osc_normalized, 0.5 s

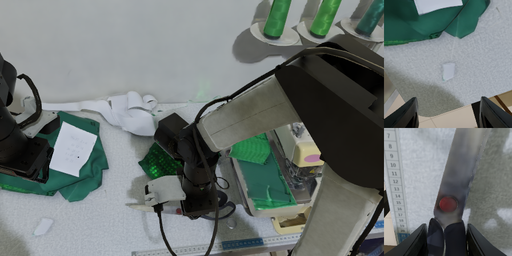R 207 -78 70, -1 -1 -100, 100 6 -1, 35. L 263 237 163, 9 -4 -100, -37 -93 0, 54. Camera -81 28 656, 66 -18 -73, -15 -98 10

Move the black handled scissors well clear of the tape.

[0.001, 0.011, 0.000, 0.001, 0.002, 0.013, 0.58, 0.000, 0.000, 0.000, 0.000, 0.000, 0.000, -0.13]
